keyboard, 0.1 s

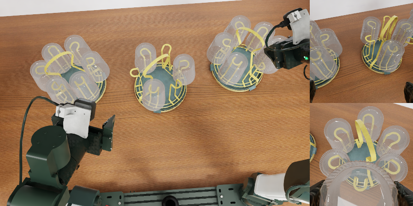R 326 621 385, -27 76 60, 91 0 41, 68. L -158 600 186, 24 50 83, 96 -1 -27, 93. Camera 903, -2 94 34, 100 2 0

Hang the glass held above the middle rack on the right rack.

R> f4 x41
